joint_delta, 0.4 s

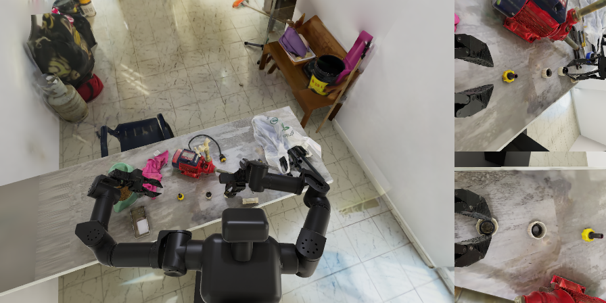R joints -72 -27 82 -113 -33 64 41, 368 60 37, -7 41 -91, 99 17 0, 27. L joints 9 83 -4 -79 38 -20 -84, 346 420 102, 0 -71 -71, -100 0 0, 32. Camera -86 39 1337, 48 2 -88, 3 -100 -1

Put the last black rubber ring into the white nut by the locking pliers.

R503501501500501500497514 L500500500500500500500501
